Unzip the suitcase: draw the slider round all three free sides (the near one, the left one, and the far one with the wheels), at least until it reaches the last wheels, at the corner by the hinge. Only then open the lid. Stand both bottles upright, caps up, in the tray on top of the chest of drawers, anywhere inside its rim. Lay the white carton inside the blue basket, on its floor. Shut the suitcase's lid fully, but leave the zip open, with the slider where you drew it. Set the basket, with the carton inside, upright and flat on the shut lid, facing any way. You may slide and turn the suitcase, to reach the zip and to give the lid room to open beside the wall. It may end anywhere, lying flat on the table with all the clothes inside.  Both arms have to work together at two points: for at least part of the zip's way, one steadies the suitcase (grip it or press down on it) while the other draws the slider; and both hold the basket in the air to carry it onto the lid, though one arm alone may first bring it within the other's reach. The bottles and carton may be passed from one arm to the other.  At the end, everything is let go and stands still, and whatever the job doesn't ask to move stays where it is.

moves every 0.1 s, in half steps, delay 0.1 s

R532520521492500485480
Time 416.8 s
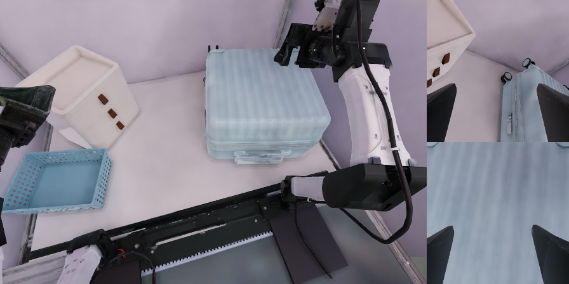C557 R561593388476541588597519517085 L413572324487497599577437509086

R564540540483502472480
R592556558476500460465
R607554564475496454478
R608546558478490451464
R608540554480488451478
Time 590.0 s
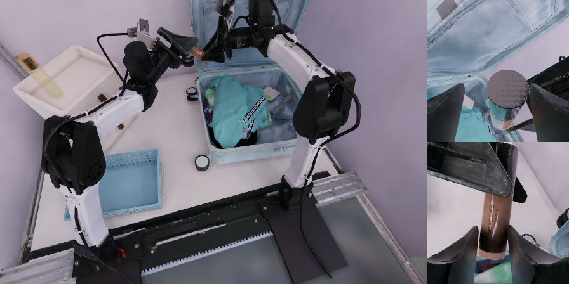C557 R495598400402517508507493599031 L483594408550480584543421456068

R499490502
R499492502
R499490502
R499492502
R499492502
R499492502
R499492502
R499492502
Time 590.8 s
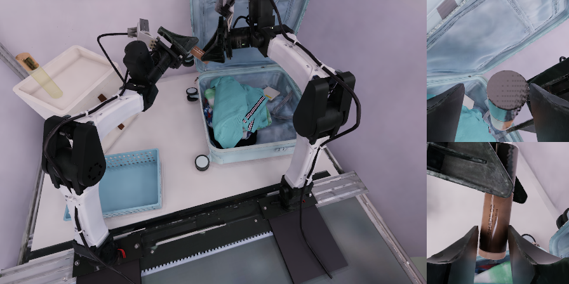C557 R495598400402517509507493599031 L484594408550481584543421456068

R499492502
R499492502
R500494500
hold
hold
hold
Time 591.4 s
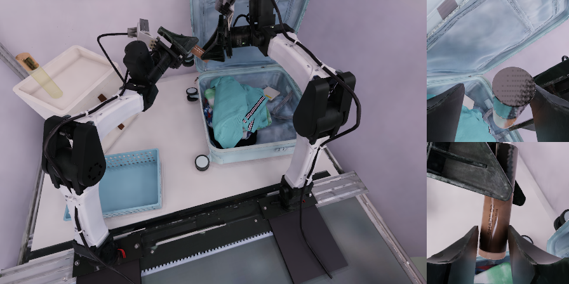C557 R495597400402516509507491599031 L484594409550481584543421457068

L504494495500500500490
L506484487500500500490
L506486487500500500492
L503484488
L499482489502500501460
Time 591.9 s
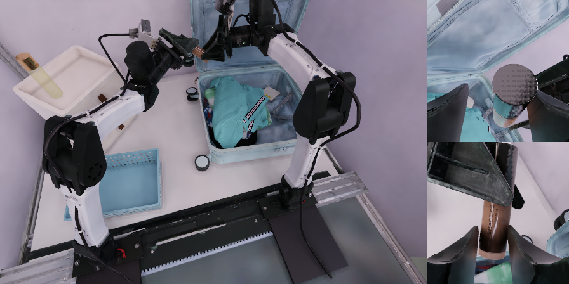C557 R495596400402516509507491599031 L485595408550482584543420457059

L496480491502498499460
L496480491504498499460
L488496497498498501471
L486496496498498501471
L488494497498498499471
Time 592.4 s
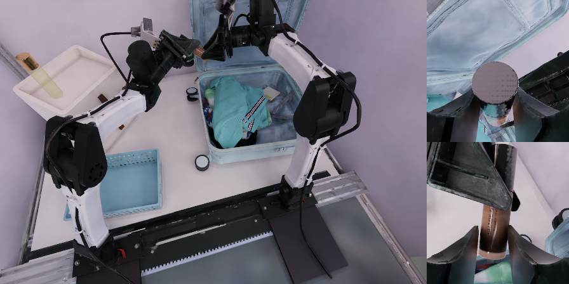C557 R495596400402516510508491599031 L487593407551480583542421455030

L488494497
L488496497
L488496497
L488496497
L486494496
L486494496
L488496497
L488496497
L488496497
L488496497
L488496497
L488496497
L488496497
L488496497
L490496497
L490496497
R501504502 L492498500
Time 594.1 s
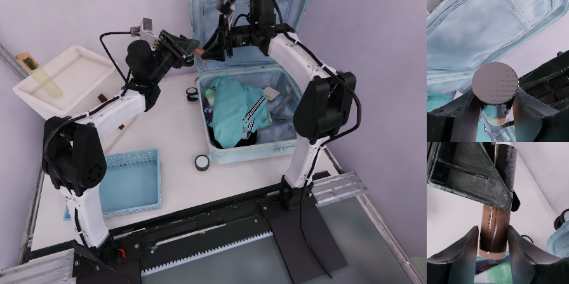C557 R495596400402516509507492599031 L487593407551481584542421456030

R501504504 L492498500
R501504504 L491498502
R499504504 L491498502
R499504504 L491498502
R501504504 L491498502
R501504504 L493498502
R501504504 L493498502
R501504504 L493498502
R501504504502502501521 L493498502
R501504504502502501521 L493498502
R499504504502502501520 L493498502
R502512507497504497500 L501490498
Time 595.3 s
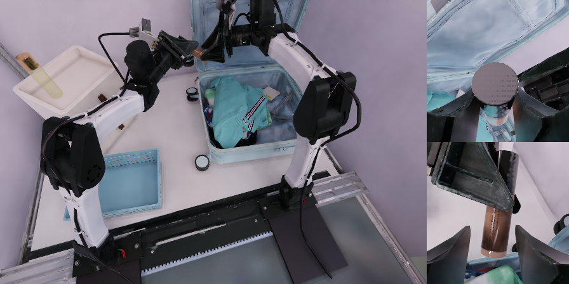C557 R495595399401514506505489599049 L484595407550483585544420458030

R504520509493508494500 L515480492507502498490
R503522511491508494500 L520478489509504498490
R503524511491510494500 L520478489509504498490
R518512511491510494500 L501496490508502502490
R530500512491510494500 L482514491507500504490
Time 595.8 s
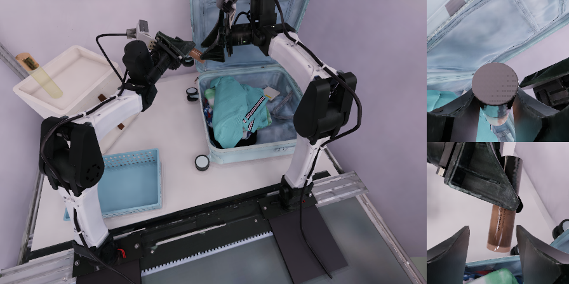C557 R495594398401513505503488599050 L483596408549484586544420460030

R542490512491510494500 L439506496505490518490
R549480509491510494500 L402480502508478533490
R558510522477530485505 L375442501511472544490
R565546534460548479505 L369418495513470551490
R574574547445568473508 L373420494513470553490
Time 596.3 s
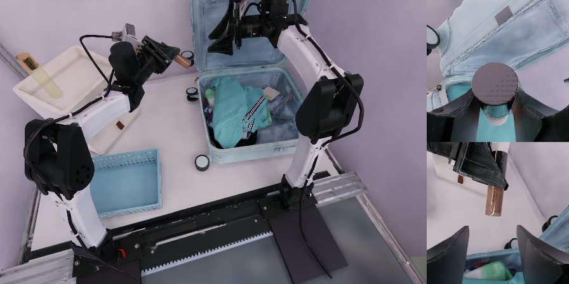C557 R502588400401512509507486599053 L466600410539495592559425470030

R584590558438582471505 L380434500510470555490
R591606560434590470508 L381446503505470557490
R597616562431594471505 L379454504503470559490
R604618561433598473508 L374450499501470558490
R608616560435600474505 L372442492501470558490
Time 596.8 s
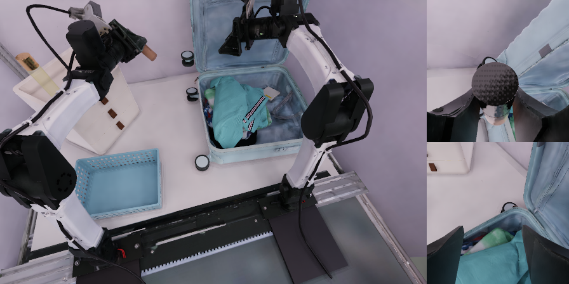C557 R513595408412528539542506591064 L439592410520504598584447485030

R611616555438602475508 L368438489501470558490
R615612550442602476505 L367436487503470557490
R620614547446604477508 L368432489501470558490
R625620544448606478505 L368432489496470559490
R631628544451608476508 L386462492493474556490
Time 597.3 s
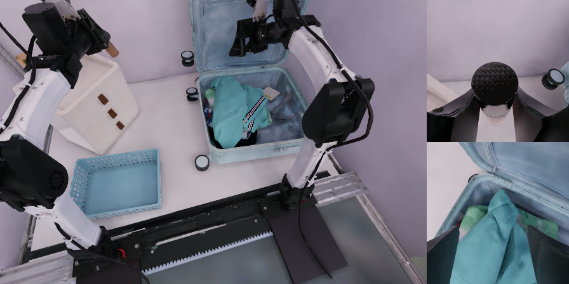C557 R527605417441548565580520557075 L411586408497510599597475506030

R634636543452610477505 L402506496492478552490
R636646541455612475507 L444550510486488538490
R639650538457612476500 L475554514487496524490
R641642532463614475500 L500518516496502515490
R642628526468614475500 L509500519504504509490
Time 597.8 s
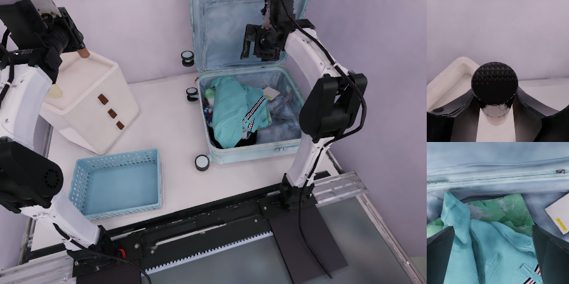C557 R543619425482564575598521506084 L395585405481514597598498519030

R642616520474614472500 L511500520504504507490
R641602515481614470500 L511500520505504505490
R632610511490606468500 L513500520505504505490
R625624505495596465500 L513500520505504505490
R599602496496572470500 L513500520505504505490
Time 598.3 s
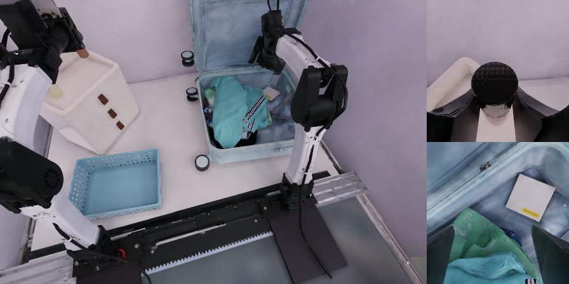C557 R560637431525572565588511454084 L394585405481514597598500519030

R577578490497552474500 L513500520505504505490
R557548489496536478500 L513500520505504504490
R548528490498528479500 L515500521505506504490
R544528489495524480500 L515500521505506504490
R542528489495522480500 L515500521505506504490
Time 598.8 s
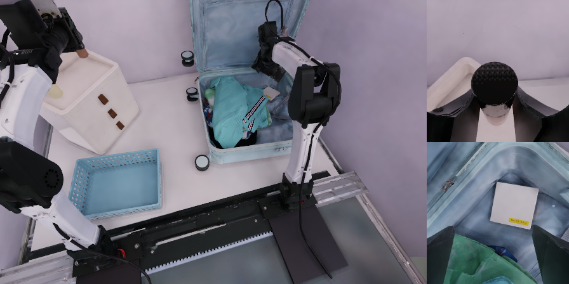C557 R565644432539571559579508439084 L394585405481514597598501520030

R541530488493520481500 L515500521505506504490
R541530486493520481500 L515500521505506504490
R539532486493520481500 L516500519503504503490
R539530486493520481500 L514502518
R539532486493520481500 L510506515
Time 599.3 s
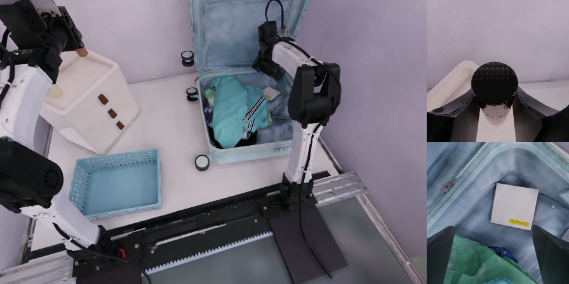C557 R566644432539570559578509438084 L394584405481512597598501519030

R541532486491518481500 L509506513
R539532486491518481500 L509500511
R542532484491518481500 L510498509
R542532484491518481500 L510498509
R542532484491518481500 L510498509
R539532486491518481500 L510498509
R539532486491518481500 L510498509
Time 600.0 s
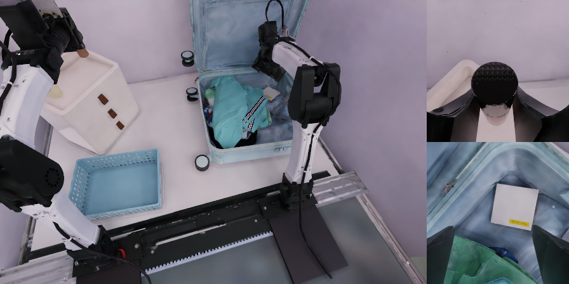C557 R566644432539570559578509438084 L394585406481513597598501519030

R537530485491518481500 L510498509
R535528485493516481500 L510498509
R535526485492516483500 L510498509
R535526485492516483500 L506498508
R533526486492516483500 L505494505
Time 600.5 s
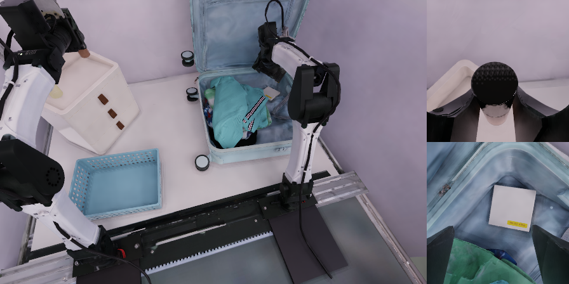C557 R566645432541570559577508437084 L395586406481513597598502519030

R533526486492516483500 L503492503
R533526486492516483500 L503490503
R533526486492516483500 L503490503
R535546485489518487500 L501506502
R535562487486518490500 L501524502500502500490
R535572487485518494500 L499542502
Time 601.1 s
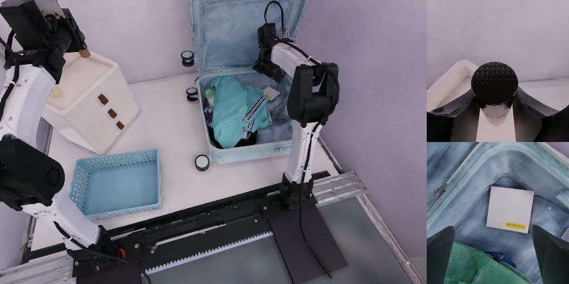C557 R568647432543570557576506435084 L395586407481512597598502519030

R533574486486518498500 L501556498494502498490
R529572485485516500500 L503548497
R524570488487516501500 L504530495500502500490
R518552488490512499500 L504518495
R511534489492508498500 L502514492504502501490
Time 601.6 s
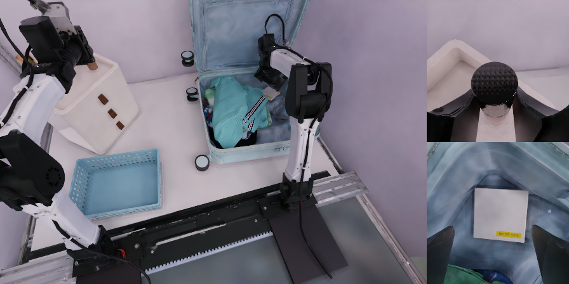C557 R571659432546575548570503429084 L395599408481518597598502519030

R507514489496504499500 L503508490
R507506489 L503506490
R507506489 L504512486
R509504490 L502520486
R508502492 L504520485
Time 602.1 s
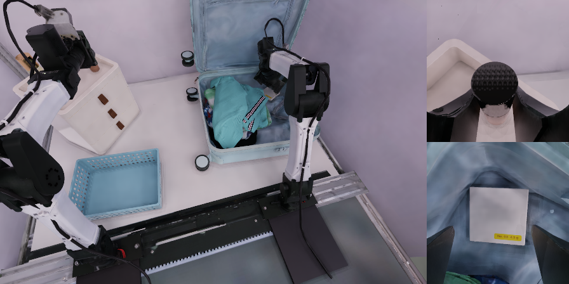C557 R571662432546576547570502428084 L394601408481514597598502519030

R508502492 L504520485492502498490
R508502492 L504520485490502497490
R508502492 L504522485490502497490
R508502492 L504522485490502497528
R508500494 L504522485490502497528
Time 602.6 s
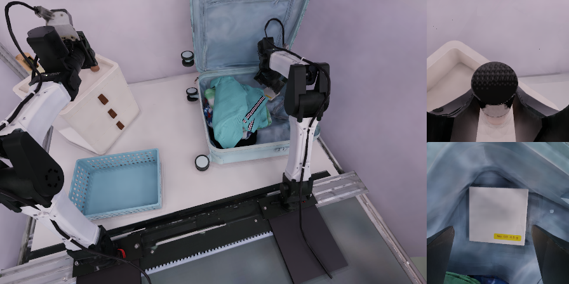C557 R572662431546576546569502428084 L394601408481512598598502519030

R507498496 L504522485488502497527
R507496498 L504516485490502497500
R505496497 L504510486492502498500
R505496497 L503506488495502496500
R505496497 L503504488495502496500
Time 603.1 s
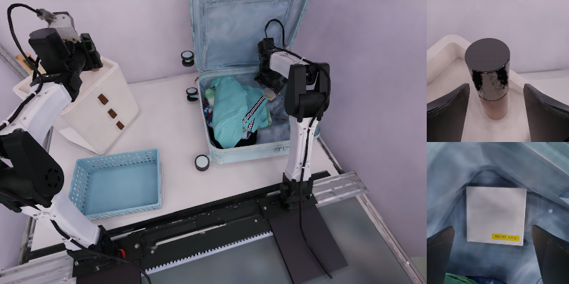C557 R572663431546576546569502428084 L395603408481514597598502519056

R505496497 L508496465
R505496497 L511488445
R505496497 L512482433
R507496498 L511472445
R505494497 L509468453
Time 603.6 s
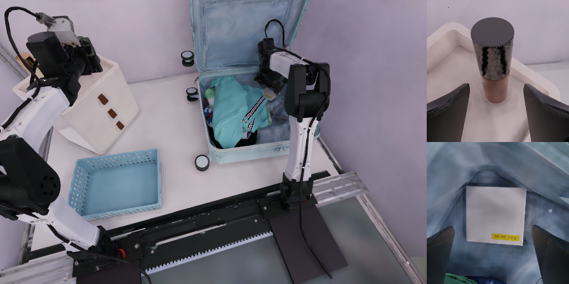C557 R572663431546576546569502428084 L396603403482516597598502518056

R504494499 L509484461
R504494499 L508502463494500498500
R504494499 L508504465492500498500
R504494499 L507502467494500498500
R504494499 L506496469
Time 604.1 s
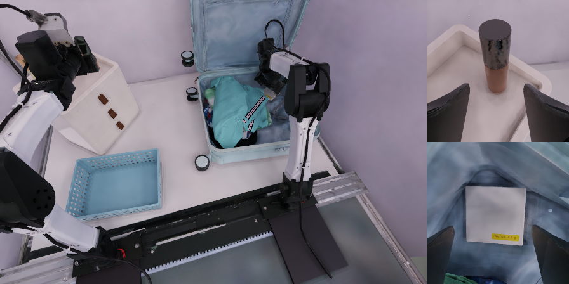C557 R572663431546576546569502428084 L396599397481514597598502518056

R504494499 L508496469
R504494499 L508496469
R504494499 L507500473494500498500
R502496499 L506504479494500498500
R501496498 L504506485494500498500
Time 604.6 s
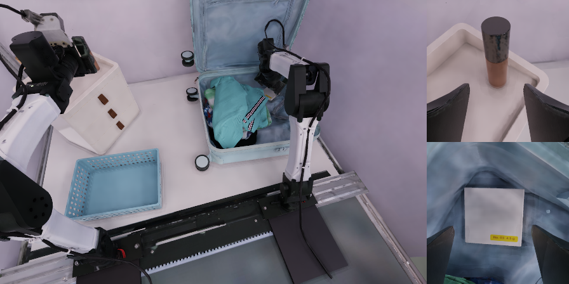C557 R572663431547576545569501427084 L397597394481514597598502518056

L504510486494500498500
L506510487492500498500
L506510487494500498500
L504506486494500498500
L503504488
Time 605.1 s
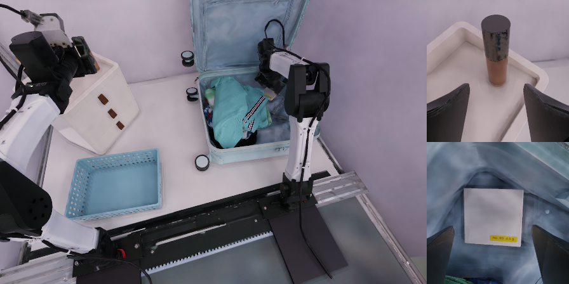C557 R573663431547576545569501427084 L397598394481514597598502518056

L503504488
L505504489
L505504489
L505504489
L503504488
L503504488
L503502488
L503502490
L503502490
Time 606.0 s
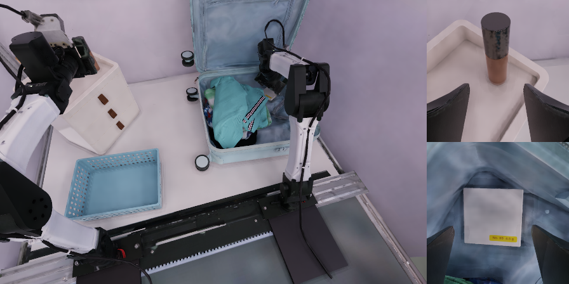C557 R573663431547576545569501427084 L397598393482515597598502518056

L503502490
L505502491
L503500490
L503502490
L503502490
L505502491
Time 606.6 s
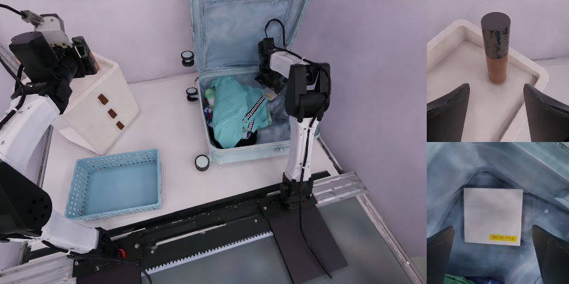C557 R573662431547576545569501427084 L397598393482515597598502518056

L505502491
L503502490
L503502490
L502502492
L501502496
L501504498
L500506500
L500506500
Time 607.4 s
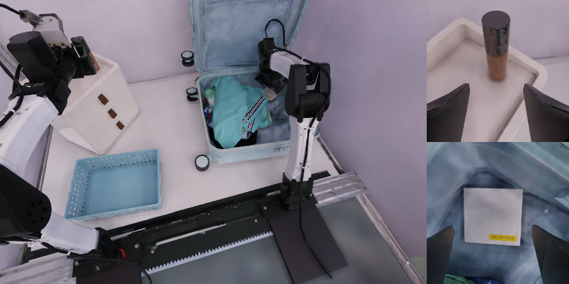C557 R573662430547576545569501427084 L397598392482516597598502518056

L499504502
L499504502
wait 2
R498512501
R495522503
R495534505
R494542509499502502500
R496546514
R496548515
R496556514
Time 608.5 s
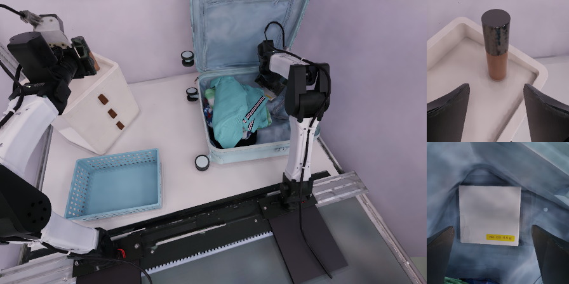C557 R573664430547576545568501427084 L397598392482516597598502518056

R497556510
R495556509
R497556510
R497556512
R497558510
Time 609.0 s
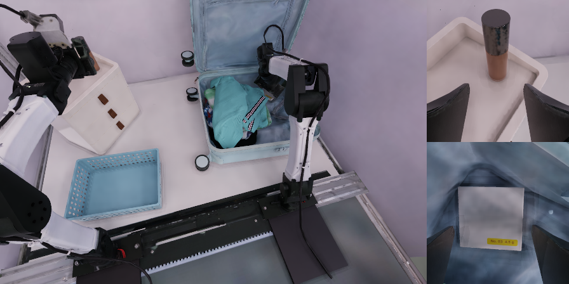C557 R573667430547576545568501427084 L397598392482516597598502518056

R498556508
R498550508
R498544508
R497540510
R498540508
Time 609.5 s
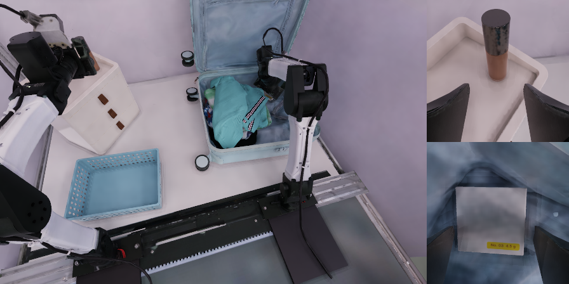C557 R573670430547576545568501427084 L397598392482516597598502518056

R496540507498500499460
R498540506498500499460
R498540506498500499460
R490546514499496504460
R488548515498496506460
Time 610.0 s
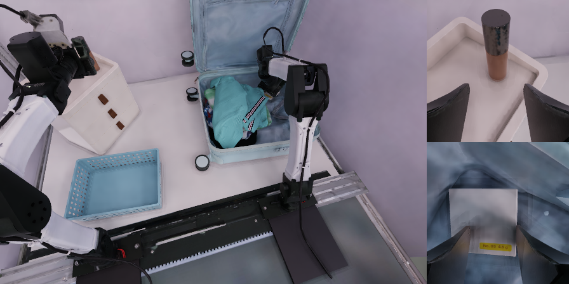C557 R574668429551575543566499425042 L397598392482516597598502518056

R482554522500494508464
R471562531503492511482
R464552542511492513500
R468548533507494512500
R471546521502494509500
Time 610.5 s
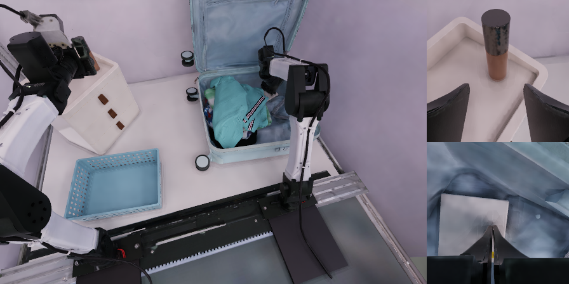C557 R576669429551574543566498425000 L397598392482516597598502518056

R475546514498496508500
R477546510498496508500
R477546510496496507500
R477546510496496507500
R477546508496496505500
R477546508496494505500
R477546508496494505500
R477546508496494505500
R477546508496494505500
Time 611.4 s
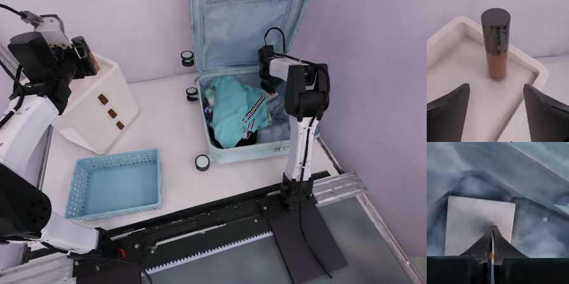C557 R575669430550574545566500425000 L397598392482516597598502518056

R478546506496496505500
R478546504495496505500
R479544502494494507500
R479544502492496506500
R479544502494496507500
R479544502495496505500
R479544502494496507500
R479544502492496506500
R479544502494496507500
R479544502495496505500
R479544502495496505500
R479544502494494507500
R479544502494496507500
R479544502494496507500
R479544501493496504500
R479544502495496505500
R479544502494496507500
R481520501496496505500
R483498502499496502500
R485476500501498502500
R487456501504498501500
R479456501502502501540
R473458501501506502540
